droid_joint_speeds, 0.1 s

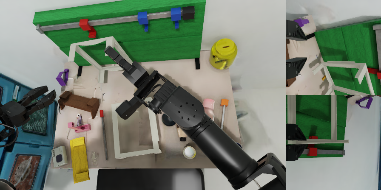R joints -9 -32 37 -105 66 -7 6, 496 38 282, 70 71 -7, 0 10 99, 8. L joints 38 38 24 -125 30 29 -23, 400 324 180, 75 -35 -56, -42 -91 0, 40. Camera 150 -205 829, 32 21 -93, 3 -98 -21

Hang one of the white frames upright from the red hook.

[-0.06, 0.20, 0.01, 0.26, -0.09, -0.01, -0.27, 1.00, 0.00, 0.00, 0.00, 0.00, 0.00, 0.00, 0.00, 0.62]
